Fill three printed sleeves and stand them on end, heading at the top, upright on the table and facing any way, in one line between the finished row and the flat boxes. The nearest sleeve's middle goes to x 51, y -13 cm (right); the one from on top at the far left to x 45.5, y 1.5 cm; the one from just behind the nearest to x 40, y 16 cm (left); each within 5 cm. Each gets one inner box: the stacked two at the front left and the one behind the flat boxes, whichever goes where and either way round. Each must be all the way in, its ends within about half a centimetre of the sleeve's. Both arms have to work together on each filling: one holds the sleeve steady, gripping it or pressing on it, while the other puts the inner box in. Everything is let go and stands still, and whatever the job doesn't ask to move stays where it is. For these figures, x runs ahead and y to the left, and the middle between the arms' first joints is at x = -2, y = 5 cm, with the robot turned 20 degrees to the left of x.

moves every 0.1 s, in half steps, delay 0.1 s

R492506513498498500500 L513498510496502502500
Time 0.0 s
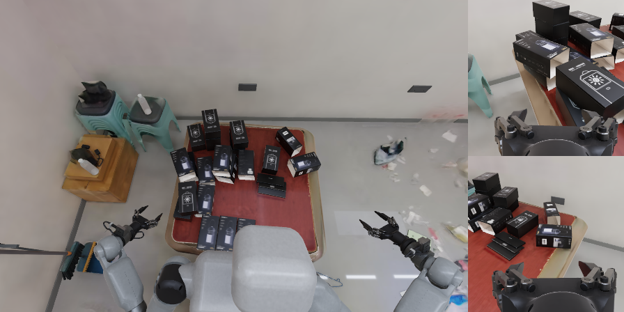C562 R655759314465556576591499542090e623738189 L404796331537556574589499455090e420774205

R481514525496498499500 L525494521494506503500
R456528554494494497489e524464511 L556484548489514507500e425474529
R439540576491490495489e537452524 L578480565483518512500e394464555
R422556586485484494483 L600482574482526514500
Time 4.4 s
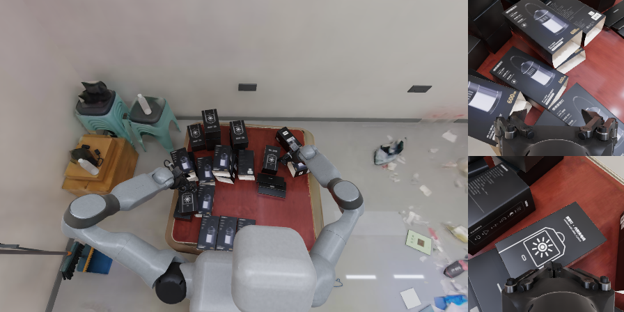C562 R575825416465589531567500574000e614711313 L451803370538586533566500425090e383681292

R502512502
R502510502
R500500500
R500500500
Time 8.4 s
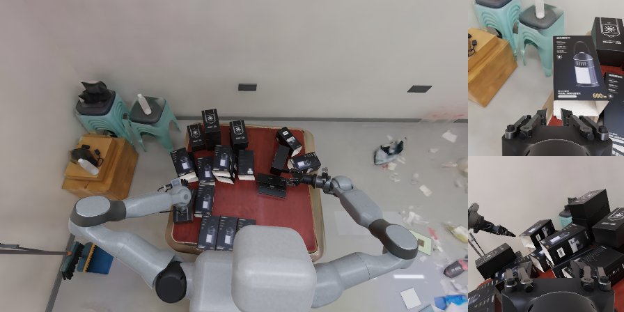C562 R559776370408526528537537585069e645709270 L427803374475576560592500539024e382690295

R443472447490486535516
R455482459493488525509
R475490479497494512506
R489496491499498506500
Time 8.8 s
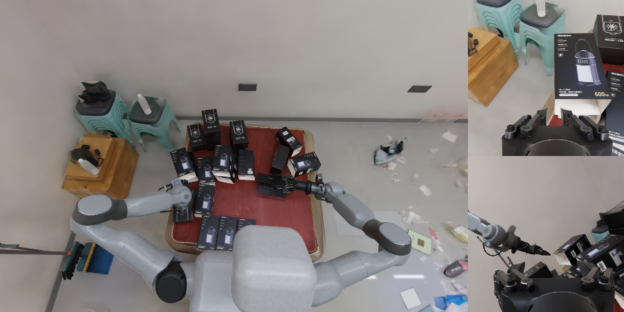C562 R548770360402506519519549585087e644713272 L427804374474576559592500539024e383690296

R498496496
hold
hold
hold
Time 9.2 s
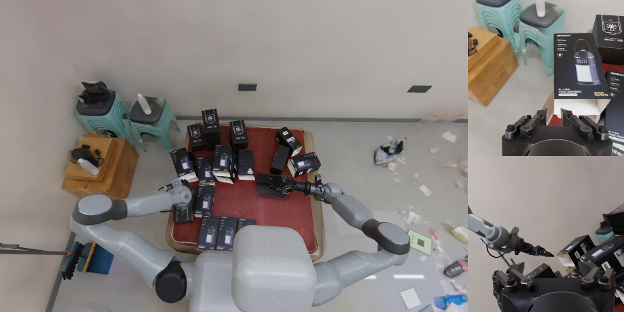C562 R547770359402504518518549585088e644713273 L427804374475576560592500539024e383691296

L495514509
L488528518
L483538526
L484540530
L484538530
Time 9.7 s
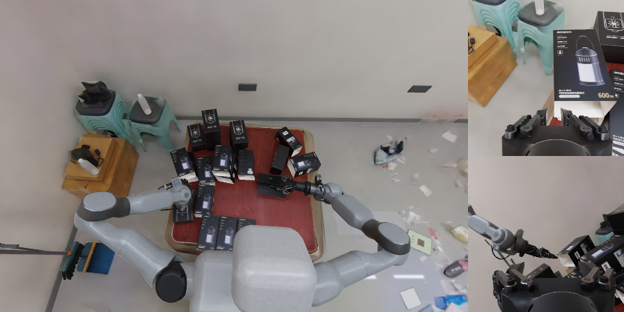C562 R547770359402504518518549585088e644713273 L426810378475576560592500539024e385692299

L485536528
L491526523
L494518517
L495510511
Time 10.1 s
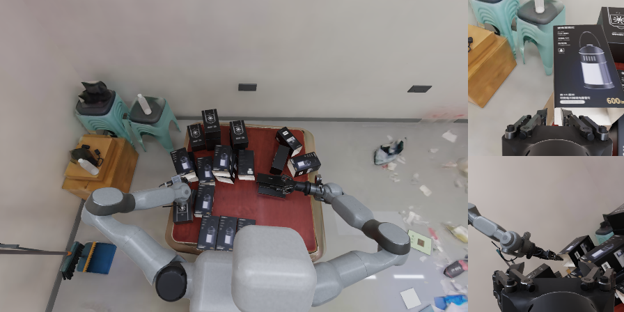C562 R547770359402504518518549585088e644713273 L424817383475576559592500539024e387695304

L497506506
L498502502502500500477
L500500500502500500477
L500500498500500500488
